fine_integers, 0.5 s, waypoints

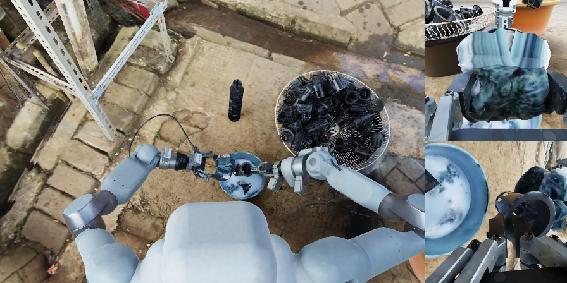R 390 -128 214, 17 76 -63, 4 64 77, 7. L 402 -41 228, -13 -98 -18, -99 13 -1, 64. Camera -4 2 1545, 36 0 -93, -4 -100 -2
38969,-12795,21432,1673,27196,12753,679,40211,-4103,22768,12296,-14150,10351,6440

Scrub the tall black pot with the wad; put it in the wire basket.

39203,-12884,21457,1704,27176,12750,28,40099,-4629,22339,12292,-14116,10332,5390
